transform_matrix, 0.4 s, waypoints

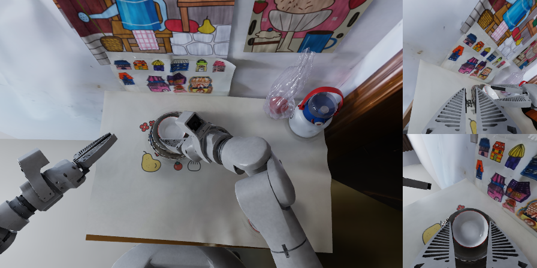R 651 19 79, 41 59 -70, 82 -57 -1, 80. L 610 196 99, 77 -58 -27, -31 -71 63, 20. Base. Camera 413 -87 769, 31 3 -95, 5 -100 -2
right matrix: 0.404 0.820 0.405 0.651 0.567 -0.572 0.593 0.019 0.718 -0.009 -0.696 0.079; gripper: 0.080
left matrix: 0.558 -0.314 0.768 0.610 0.401 -0.708 -0.581 0.196 0.726 0.633 -0.269 0.099; gripper: 0.020
base: 0.000 0.000 0.000

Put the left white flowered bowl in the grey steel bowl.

right matrix: 0.399 0.822 0.405 0.650 0.566 -0.569 0.596 0.021 0.721 -0.009 -0.693 0.071; gripper: 0.095
left matrix: 0.558 -0.315 0.768 0.610 0.400 -0.709 -0.581 0.196 0.728 0.631 -0.269 0.099; gripper: 0.021
